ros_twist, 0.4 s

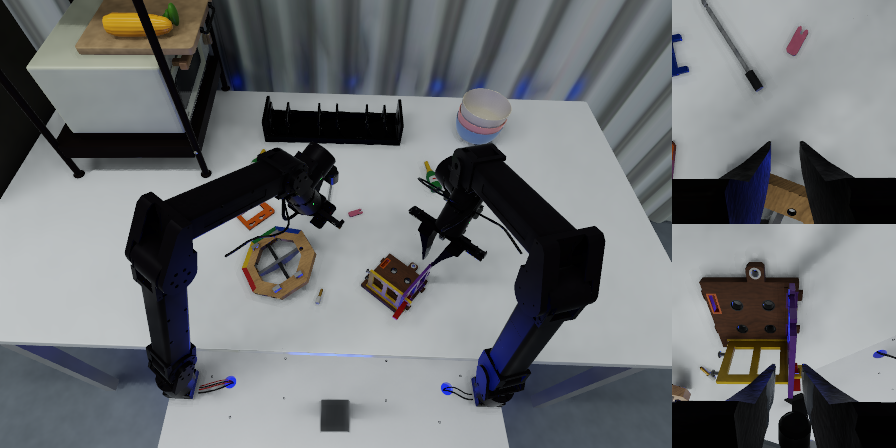R 236 -193 127, -30 26 -92, -65 -76 0, 21. L 350 51 110, 27 -21 -94, -62 -79 0, 22. Camera -171 4 853, 56 1 -83, 2 -100 1

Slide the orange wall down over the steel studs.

right_twist: {linear: {x: 0.000, y: 0.000, z: -0.003}, angular: {x: 0.00, y: 0.00, z: 0.00}}
right_gripper: {position: 0.021}
left_twist: {linear: {x: 0.130, y: 0.253, z: -0.076}, angular: {x: -0.14, y: -0.09, z: -0.11}}
left_gripper: {position: 0.023}
